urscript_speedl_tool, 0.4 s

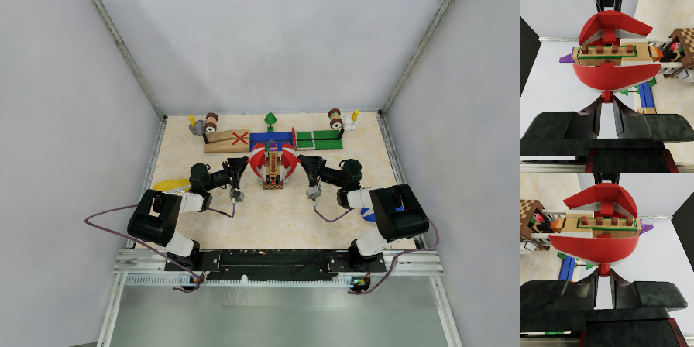R 127 781 494, -94 0 33, 0 -100 0, 22. L -85 777 492, 93 0 36, 0 100 0, 22. Camera 972, -3 87 49, 100 4 0

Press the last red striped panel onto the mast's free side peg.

speedl(in_tool([0.001, 0.000, 0.001, 0.00, 0.00, 0.00]), a=5) # right
rq_move(255) # right
speedl(in_tool([0.000, 0.001, 0.000, -0.01, 0.00, 0.00]), a=5) # left
rq_move(255) # left
